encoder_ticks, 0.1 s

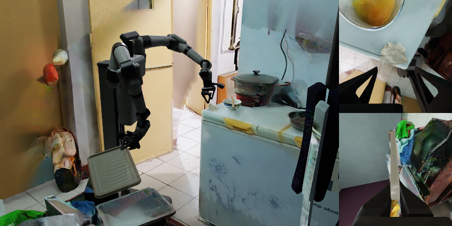R joints -77 45 -133 -108 -40 7 -99, 134 -391 -22, -25 -92 -31, 8 30 -95, 14. L joints -83 55 -93 -81 118 49 18, 419 309 69, 16 -1 -99, -1 -100 1, 89. Camera 870 -1716 726, -32 88 -34, 94 34 0
1169,2558,540,824,1596,2127,920,14,1103,2673,995,1129,3391,2606,2255,89

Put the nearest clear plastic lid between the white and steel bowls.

1169,2558,540,824,1596,2127,920,0,1103,2670,996,1135,3392,2606,2259,89
